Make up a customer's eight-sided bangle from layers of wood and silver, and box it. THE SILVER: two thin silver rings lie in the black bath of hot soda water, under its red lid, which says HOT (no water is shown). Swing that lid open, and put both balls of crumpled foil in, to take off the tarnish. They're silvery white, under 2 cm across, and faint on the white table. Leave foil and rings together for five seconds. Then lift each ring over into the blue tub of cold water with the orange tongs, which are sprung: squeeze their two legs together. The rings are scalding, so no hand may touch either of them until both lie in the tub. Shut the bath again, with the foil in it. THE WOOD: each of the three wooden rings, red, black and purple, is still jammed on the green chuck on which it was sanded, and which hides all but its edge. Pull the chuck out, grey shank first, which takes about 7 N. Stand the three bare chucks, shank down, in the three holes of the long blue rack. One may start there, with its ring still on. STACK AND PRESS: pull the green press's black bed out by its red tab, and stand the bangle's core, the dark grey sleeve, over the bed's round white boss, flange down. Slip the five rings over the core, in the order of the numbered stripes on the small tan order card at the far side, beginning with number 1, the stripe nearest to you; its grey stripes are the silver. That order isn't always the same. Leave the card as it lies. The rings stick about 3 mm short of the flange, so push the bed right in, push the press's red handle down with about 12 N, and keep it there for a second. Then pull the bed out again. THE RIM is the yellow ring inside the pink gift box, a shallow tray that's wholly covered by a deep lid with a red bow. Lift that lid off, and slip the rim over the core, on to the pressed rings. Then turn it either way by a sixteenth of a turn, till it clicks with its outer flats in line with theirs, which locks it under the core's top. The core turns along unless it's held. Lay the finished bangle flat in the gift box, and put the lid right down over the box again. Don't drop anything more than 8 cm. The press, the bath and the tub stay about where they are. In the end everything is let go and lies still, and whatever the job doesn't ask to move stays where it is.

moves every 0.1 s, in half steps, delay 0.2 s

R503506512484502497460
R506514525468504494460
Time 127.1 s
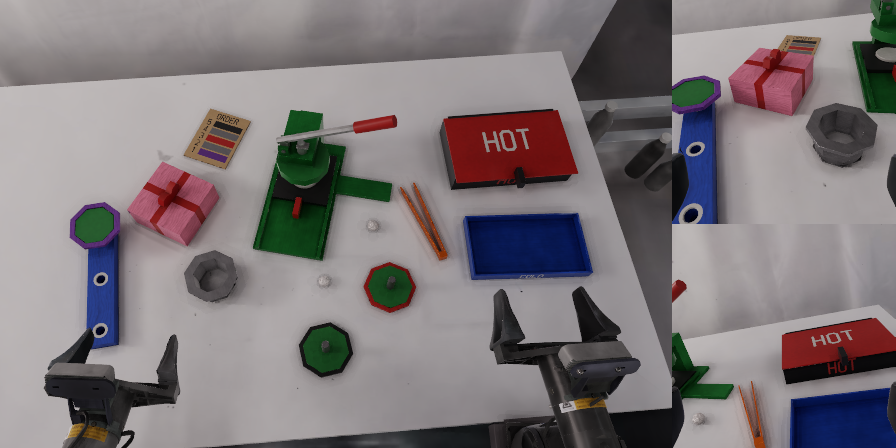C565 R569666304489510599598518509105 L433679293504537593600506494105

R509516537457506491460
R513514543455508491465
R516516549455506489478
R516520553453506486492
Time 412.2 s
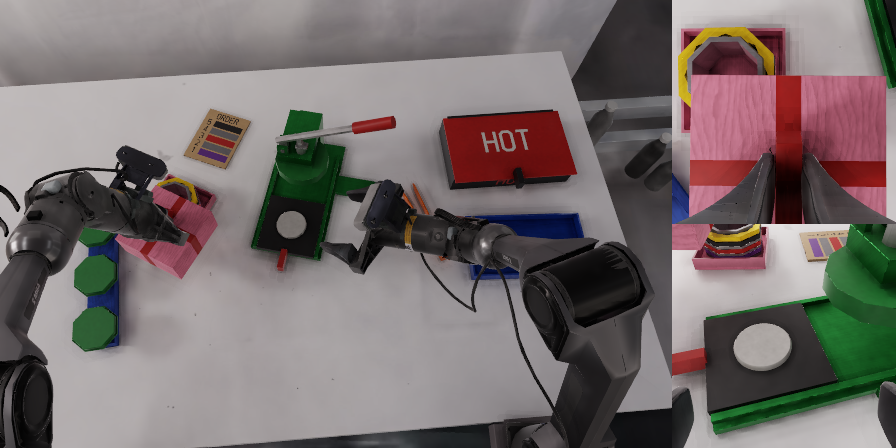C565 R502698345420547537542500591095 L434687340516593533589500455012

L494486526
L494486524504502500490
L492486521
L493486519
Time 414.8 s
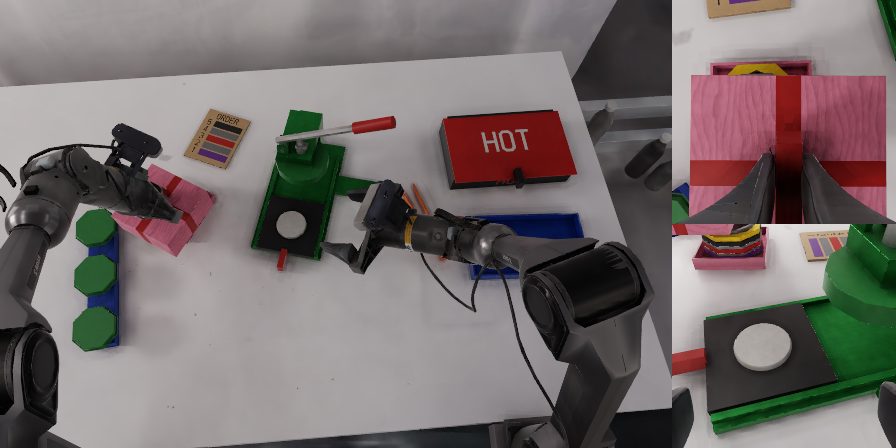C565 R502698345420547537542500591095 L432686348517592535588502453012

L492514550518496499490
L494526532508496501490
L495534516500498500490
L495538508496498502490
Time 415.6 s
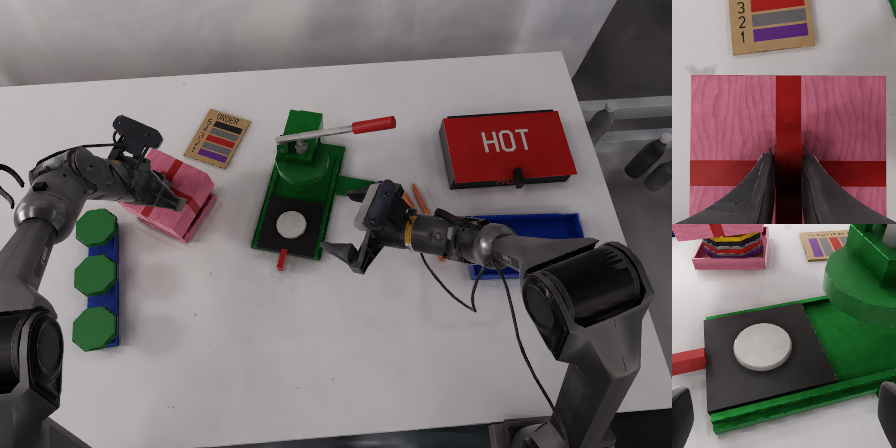C565 R502698345420547537542500591095 L431689356517588544589505455012

L496542502492498501490
L496538500494498502490
L498534502494500502490
L498528502
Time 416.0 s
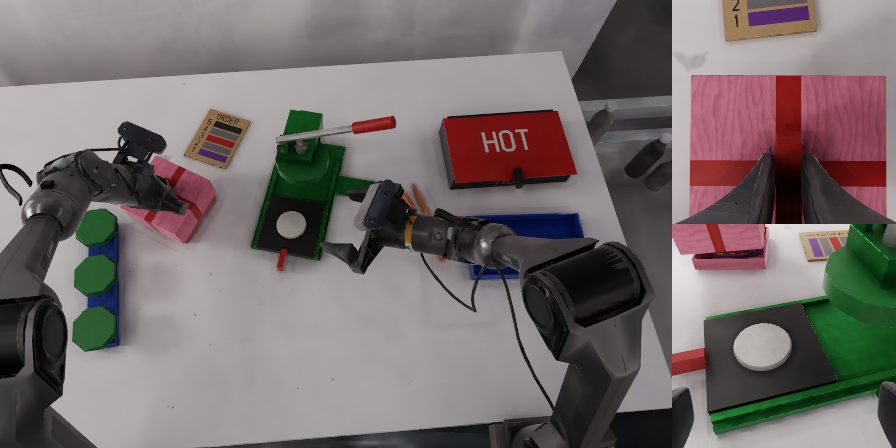C565 R502698345420547537542500591095 L431694356517590541590504456012

L498526500
L496520506500498504490
L491516511502498506490
L493518514504498504490
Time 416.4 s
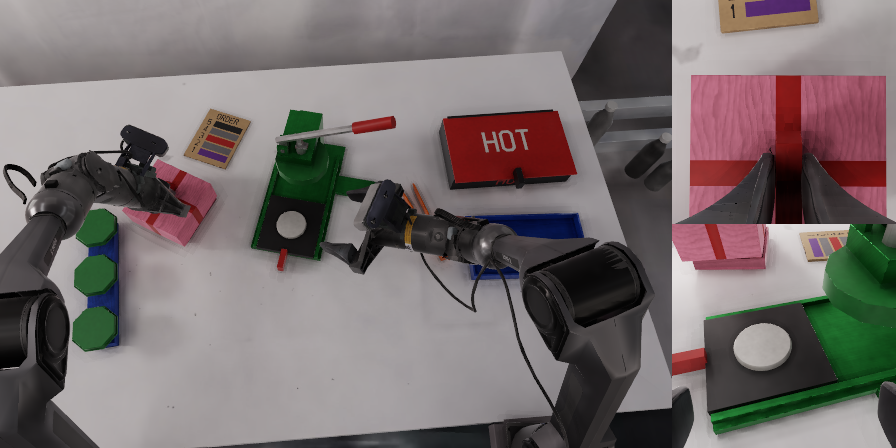C565 R502698345420547537542500591095 L431696356517590540590503456012

L497520514502498500490
L499524510
L499528508
L500526504498500502490
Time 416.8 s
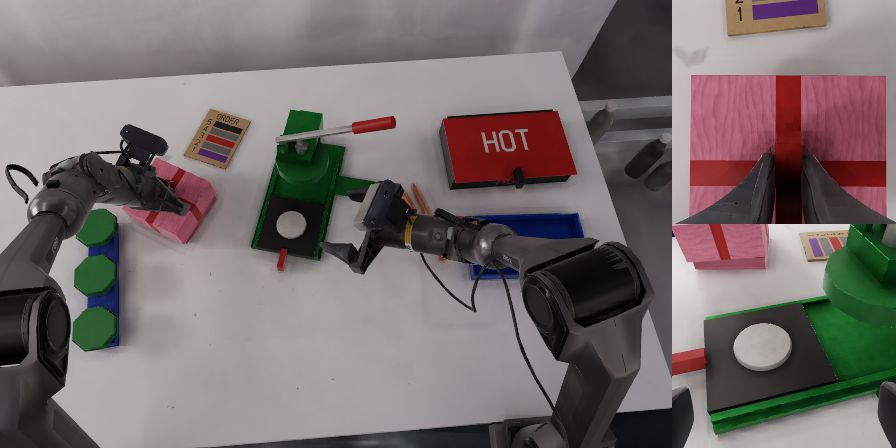C565 R502698345420547537542500591095 L430697358516590541590504457012

L500524504494500502490
L500524504488500501490
L500524504486502501490
L500522504484502501490
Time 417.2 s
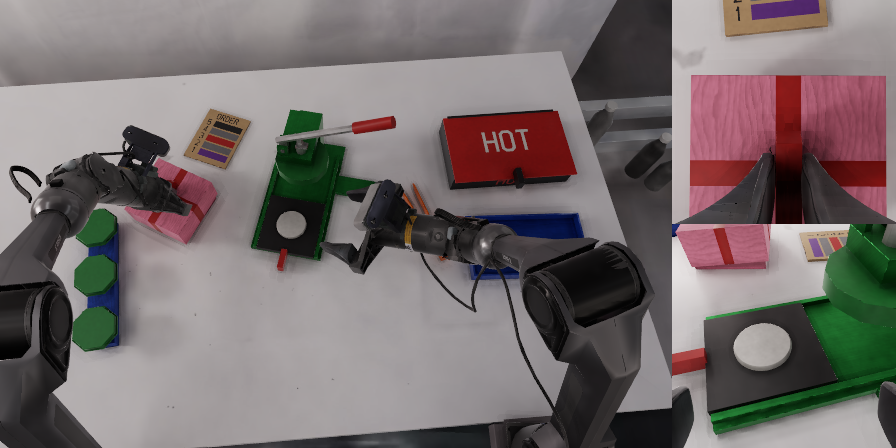C565 R502698345420547537542500591095 L430699358516590541590503456012

L500520500488502501490
L500518500492500501490
L498516498
L498514498
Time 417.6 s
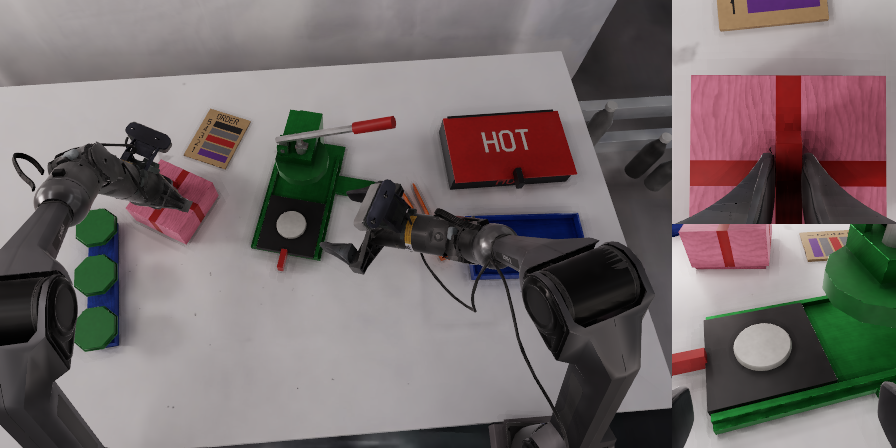C565 R502698345420547537542500591095 L430700359517592535590500456012

L500514498
L500514498
L498512498
L500508498
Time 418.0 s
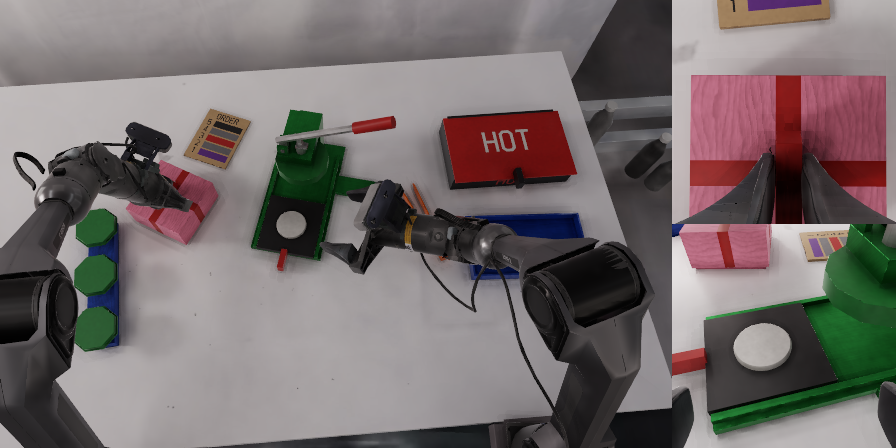C565 R502698345420547537542500591095 L430701359517592535590500456012

hold
hold
hold
L500502500500500500525
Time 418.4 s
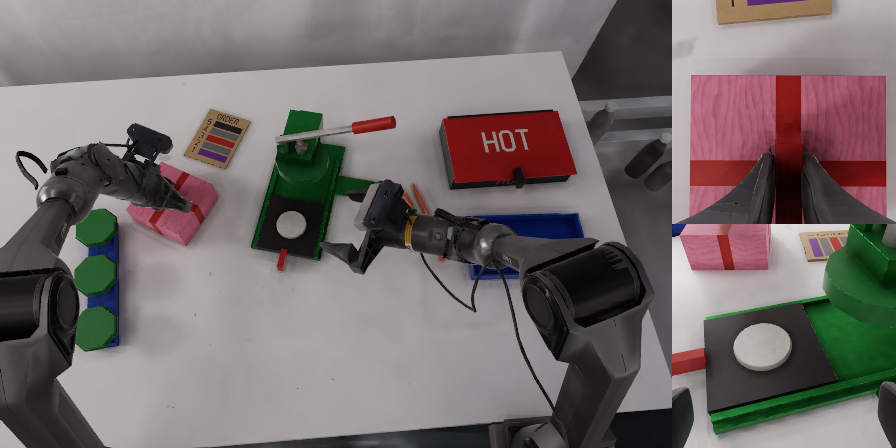C565 R502698345420547537542500591095 L430702359516593534590500456012

L500502500500500500525
L500502498500500500517
hold
hold
hold
